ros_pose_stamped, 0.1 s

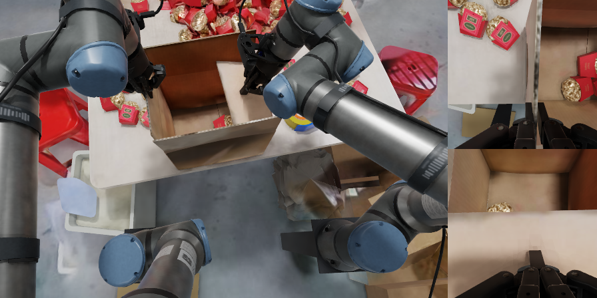R 431 -17 248, -7 42 -90, 98 19 1, 0. L 393 237 320, 1 -1 -100, 15 -99 1, 7. Camera 39 54 879, 33 0 -94, -5 -100 -1
right_pose: {position: {x: 0.4313, y: -0.0169, z: 0.2476}, orientation: {x: -0.622, y: -0.752, z: -0.141, w: 0.166}}
right_gripper: {position: 0.0002}
left_pose: {position: {x: 0.3933, y: 0.2366, z: 0.3202}, orientation: {x: 0.997, y: 0.073, z: 0.002, w: 0.007}}
left_gripper: {position: 0.0067}

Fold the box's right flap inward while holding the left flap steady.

right_pose: {position: {x: 0.4299, y: -0.0132, z: 0.2349}, orientation: {x: -0.622, y: -0.753, z: -0.139, w: 0.166}}
left_pose: {position: {x: 0.3932, y: 0.2365, z: 0.3203}, orientation: {x: 0.997, y: 0.073, z: 0.001, w: 0.007}}
left_gripper: {position: 0.0004}
